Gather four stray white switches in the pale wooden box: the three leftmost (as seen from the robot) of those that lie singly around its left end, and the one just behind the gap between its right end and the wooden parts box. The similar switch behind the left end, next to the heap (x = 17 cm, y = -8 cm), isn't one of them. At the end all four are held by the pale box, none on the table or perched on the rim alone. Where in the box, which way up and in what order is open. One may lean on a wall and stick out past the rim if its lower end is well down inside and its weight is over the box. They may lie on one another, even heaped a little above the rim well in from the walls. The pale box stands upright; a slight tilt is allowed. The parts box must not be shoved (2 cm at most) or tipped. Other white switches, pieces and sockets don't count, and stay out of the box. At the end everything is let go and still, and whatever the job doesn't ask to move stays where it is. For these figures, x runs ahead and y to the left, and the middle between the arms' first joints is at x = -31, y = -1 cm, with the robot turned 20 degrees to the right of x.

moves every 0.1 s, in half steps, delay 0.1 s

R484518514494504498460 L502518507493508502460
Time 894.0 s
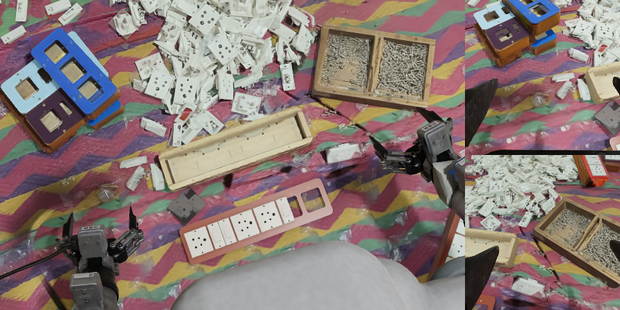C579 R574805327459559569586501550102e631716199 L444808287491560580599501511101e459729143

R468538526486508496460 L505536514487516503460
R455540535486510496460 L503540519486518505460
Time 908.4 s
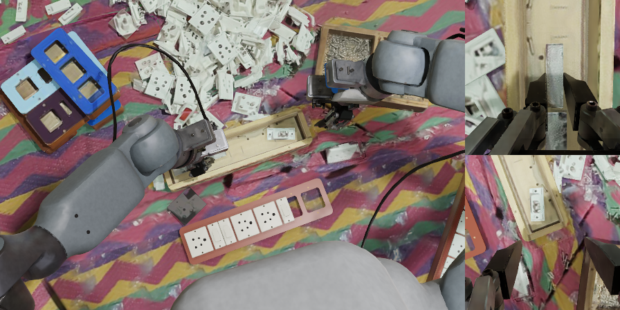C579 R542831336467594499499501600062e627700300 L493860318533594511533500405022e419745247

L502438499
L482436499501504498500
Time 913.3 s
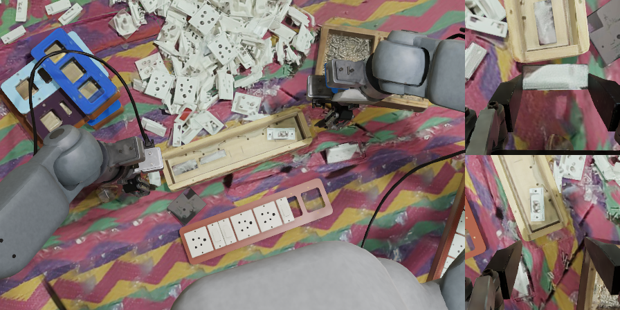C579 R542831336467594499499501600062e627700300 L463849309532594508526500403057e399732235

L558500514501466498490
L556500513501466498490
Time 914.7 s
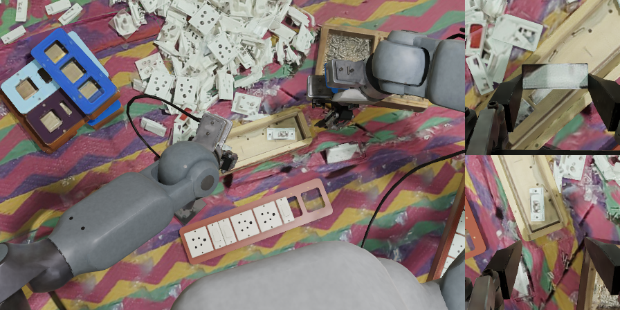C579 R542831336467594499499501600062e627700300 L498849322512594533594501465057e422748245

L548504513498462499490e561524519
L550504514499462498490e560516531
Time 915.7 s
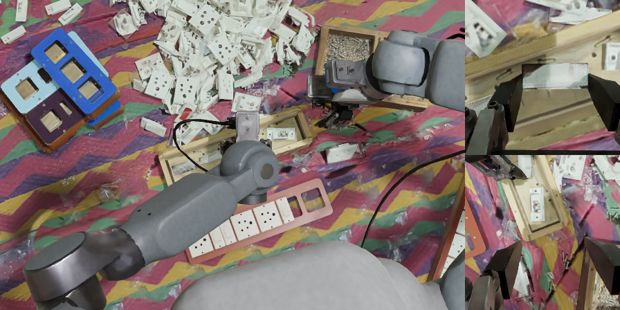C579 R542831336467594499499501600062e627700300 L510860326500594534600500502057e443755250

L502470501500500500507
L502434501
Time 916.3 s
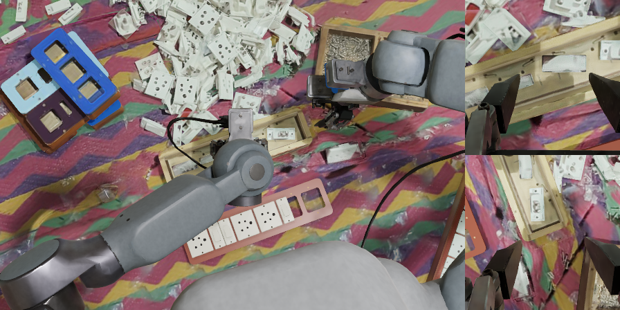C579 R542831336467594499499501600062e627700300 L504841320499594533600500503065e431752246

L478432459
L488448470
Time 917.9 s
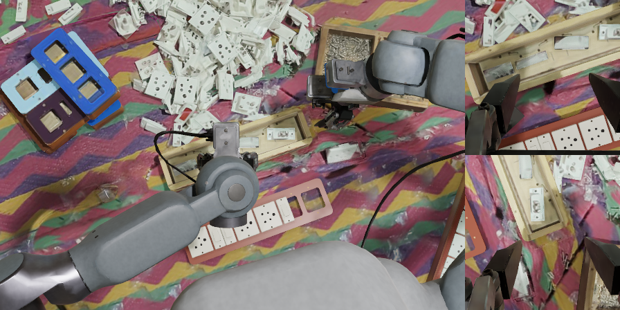C579 R542831336467594499499501600062e627700300 L500831313500594534600500502065e423750242

done
